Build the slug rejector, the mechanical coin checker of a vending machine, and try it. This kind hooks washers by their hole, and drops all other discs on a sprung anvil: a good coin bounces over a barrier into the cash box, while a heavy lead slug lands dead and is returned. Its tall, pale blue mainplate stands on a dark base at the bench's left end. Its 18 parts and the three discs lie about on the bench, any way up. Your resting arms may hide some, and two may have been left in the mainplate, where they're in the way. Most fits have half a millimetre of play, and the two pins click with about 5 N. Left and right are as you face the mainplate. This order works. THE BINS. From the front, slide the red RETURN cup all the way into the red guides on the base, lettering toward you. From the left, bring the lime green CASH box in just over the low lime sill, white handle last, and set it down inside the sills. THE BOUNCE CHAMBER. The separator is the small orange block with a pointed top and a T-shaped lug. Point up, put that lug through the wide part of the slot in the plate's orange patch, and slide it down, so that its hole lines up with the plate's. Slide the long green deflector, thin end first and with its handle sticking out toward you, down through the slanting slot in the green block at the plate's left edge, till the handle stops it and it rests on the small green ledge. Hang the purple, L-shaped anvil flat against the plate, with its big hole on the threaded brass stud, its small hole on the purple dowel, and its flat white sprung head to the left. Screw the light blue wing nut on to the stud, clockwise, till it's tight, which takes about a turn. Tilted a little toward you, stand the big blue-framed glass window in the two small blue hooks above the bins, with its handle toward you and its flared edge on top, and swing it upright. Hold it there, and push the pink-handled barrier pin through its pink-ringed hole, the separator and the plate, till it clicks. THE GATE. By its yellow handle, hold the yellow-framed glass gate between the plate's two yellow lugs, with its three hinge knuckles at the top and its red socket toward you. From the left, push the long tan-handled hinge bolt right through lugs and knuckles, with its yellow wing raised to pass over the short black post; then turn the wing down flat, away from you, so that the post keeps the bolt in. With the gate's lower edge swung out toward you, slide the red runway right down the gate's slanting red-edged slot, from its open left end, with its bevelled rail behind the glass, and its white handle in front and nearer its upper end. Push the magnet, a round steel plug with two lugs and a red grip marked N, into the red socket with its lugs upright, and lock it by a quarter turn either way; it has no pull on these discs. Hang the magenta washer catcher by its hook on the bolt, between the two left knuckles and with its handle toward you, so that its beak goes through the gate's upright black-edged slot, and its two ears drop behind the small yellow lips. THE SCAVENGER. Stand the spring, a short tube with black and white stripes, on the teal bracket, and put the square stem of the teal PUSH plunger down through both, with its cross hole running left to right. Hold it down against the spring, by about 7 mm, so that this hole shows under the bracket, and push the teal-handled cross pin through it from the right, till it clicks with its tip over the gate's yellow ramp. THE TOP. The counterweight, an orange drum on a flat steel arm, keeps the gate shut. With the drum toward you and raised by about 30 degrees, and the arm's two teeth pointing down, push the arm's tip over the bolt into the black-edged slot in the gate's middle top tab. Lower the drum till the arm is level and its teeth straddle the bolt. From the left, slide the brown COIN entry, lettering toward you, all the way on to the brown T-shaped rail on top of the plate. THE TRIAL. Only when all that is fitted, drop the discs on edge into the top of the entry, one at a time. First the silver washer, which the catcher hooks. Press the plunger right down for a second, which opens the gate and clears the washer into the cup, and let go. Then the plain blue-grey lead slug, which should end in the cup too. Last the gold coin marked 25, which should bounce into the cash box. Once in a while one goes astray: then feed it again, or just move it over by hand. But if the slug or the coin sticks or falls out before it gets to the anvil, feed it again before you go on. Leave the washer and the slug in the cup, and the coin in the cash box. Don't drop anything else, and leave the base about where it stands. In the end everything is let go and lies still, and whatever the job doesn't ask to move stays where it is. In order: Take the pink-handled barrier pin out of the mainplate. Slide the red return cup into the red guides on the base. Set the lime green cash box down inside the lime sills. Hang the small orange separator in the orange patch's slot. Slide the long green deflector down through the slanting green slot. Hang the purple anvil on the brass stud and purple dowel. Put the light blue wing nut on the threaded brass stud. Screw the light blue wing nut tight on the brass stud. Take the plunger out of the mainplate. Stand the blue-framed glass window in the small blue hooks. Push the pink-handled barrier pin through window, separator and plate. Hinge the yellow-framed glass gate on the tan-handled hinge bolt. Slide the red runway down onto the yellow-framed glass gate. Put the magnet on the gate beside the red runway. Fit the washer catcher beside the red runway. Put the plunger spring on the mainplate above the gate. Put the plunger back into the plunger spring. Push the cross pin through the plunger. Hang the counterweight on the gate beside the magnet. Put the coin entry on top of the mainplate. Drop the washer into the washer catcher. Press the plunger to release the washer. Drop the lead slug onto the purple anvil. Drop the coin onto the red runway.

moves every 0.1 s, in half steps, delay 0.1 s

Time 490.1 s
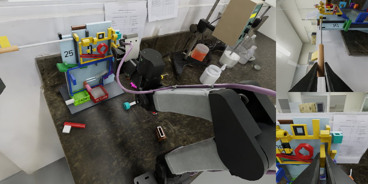C548 R494584371440500580580500560009 L426573330540500592500600500013

R502504501
R502506501
R502506501
R502506501
R502506501
R502506501
R502506501
R502504501
R500506500
R500504500
R500504500
R500504500
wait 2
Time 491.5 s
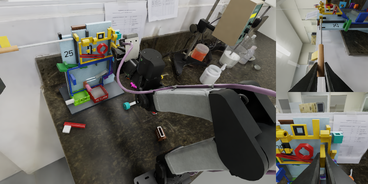C548 R494584371440500580580500560009 L426573330540500592500600500013

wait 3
R496502503
R496504505
R496502505
R496502505
R496502505
R496502505
R494502504
R496502505
R496498503
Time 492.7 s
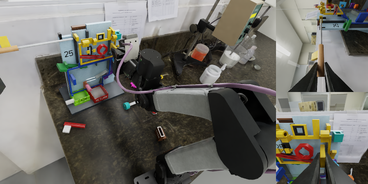C548 R494585371440502580580500560009 L426573330540500592500600500013

R497494501
R497490501
R497492501
hold
